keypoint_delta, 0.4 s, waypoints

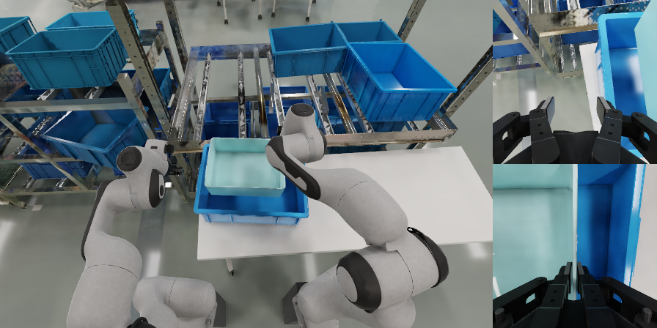R 125 905 565, -8 100 1, 100 8 -5, 6. L -312 869 526, 4 90 42, 99 1 -11, 51. Camera 1182, -2 84 54, 100 3 0

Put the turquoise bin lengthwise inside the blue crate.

R503630503507501493494499494 L500500500496500501505500500
